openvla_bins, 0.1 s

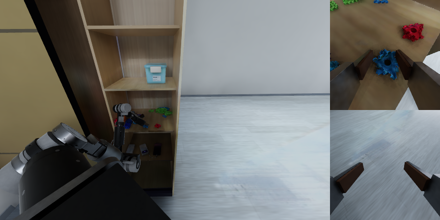R 785 635 481, 50 31 81, 75 31 -58, 74. L -162 114 955, 52 42 74, 65 36 -67, 39. Base. Head 40 29. Camera 584, -1 -88 -48

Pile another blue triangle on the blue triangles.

128 128 128 128 128 128 255 128 128 128 128 128 128 102 128 128 128 128 128
